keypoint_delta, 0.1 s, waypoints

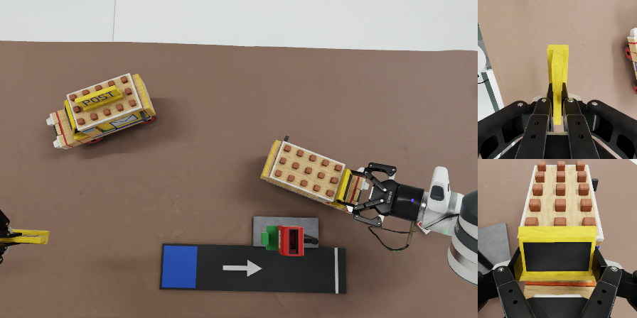R 269 734 47, -82 50 28, 34 2 94, 74. L -399 586 -58, 0 100 0, 8 0 100, 11. Camera 878, 2 99 15, 100 -2 0

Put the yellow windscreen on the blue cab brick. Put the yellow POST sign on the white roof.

R501502499513501545489497470 L500500500500500490502500510
